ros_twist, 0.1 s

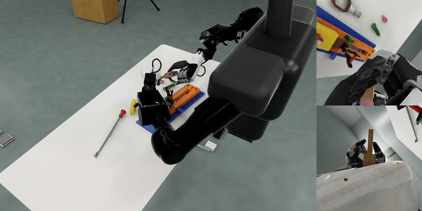R 367 20 235, 71 71 -4, -49 45 -75, 21, tips -36 125 220, -31 162 204, -40 120 158, -60 125 150, -80 130 142. L 412 24 206, 1 -71 -70, 53 -59 61, 16, tips 36 130 220, 32 162 207, 41 123 159, 61 128 151, 82 134 144. Camera -118 796 841, 43 -62 -65, -82 -57 0

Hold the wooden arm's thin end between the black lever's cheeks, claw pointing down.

right_twist: {linear: {x: 0.000, y: 0.000, z: 0.000}, angular: {x: 0.00, y: 0.00, z: 0.00}}
right_gripper: {position: 0.000}
right_thumb: {thumb_x: 0.000, thumb_y: 0.000, thumb_z: 0.000}
right_index: {index_x: 0.000, index_y: 0.000, index_z: 0.000}
right_middle: {middle_x: 0.000, middle_y: 0.000, middle_z: 0.000}
right_ring: {ring_x: 0.000, ring_y: 0.000, ring_z: 0.000}
right_little: {little_x: 0.000, little_y: 0.000, little_z: 0.000}
left_twist: {linear: {x: 0.011, y: 0.009, z: -0.006}, angular: {x: -0.04, y: 0.04, z: -0.03}}
left_gripper: {position: 0.022}
left_thumb: {thumb_x: 0.000, thumb_y: 0.000, thumb_z: 0.000}
left_index: {index_x: 0.000, index_y: 0.000, index_z: 0.000}
left_middle: {middle_x: 0.000, middle_y: 0.000, middle_z: 0.000}
left_ring: {ring_x: 0.000, ring_y: 0.000, ring_z: 0.000}
left_little: {little_x: 0.000, little_y: 0.000, little_z: 0.000}
